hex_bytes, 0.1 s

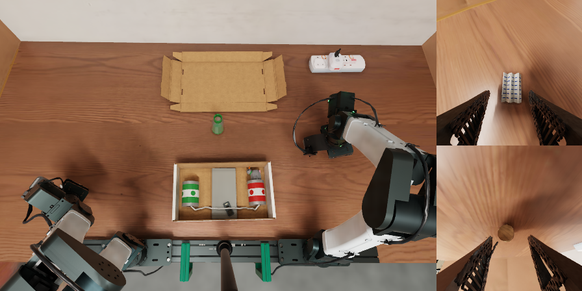R 398 753 262, 40 91 9, -17 -3 99, 58. L -461 752 93, -61 73 32, 47 1 88, 66. Camera 790, 1 95 32, 100 -1 0

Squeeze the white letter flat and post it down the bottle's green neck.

81980281F7FE7F37F46307E780581F8087E97FD517
